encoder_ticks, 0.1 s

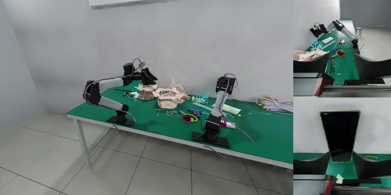R joints -17 143 112 23 -18 -2, 685 -471 126, 99 1 -14, 1 -100 0, 79. L joints -23 36 33 14 59 -8, 139 89 314, 12 -99 10, -99 -12 -3, 87. Camera -706 -138 563, 86 30 -40, 33 -95 0
1852,3677,3325,2304,1849,2021,79,1781,2459,2428,2209,2719,1959,87

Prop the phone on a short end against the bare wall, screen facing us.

1851,3684,3323,2308,1843,2026,37,1784,2470,2419,2205,2722,1953,87
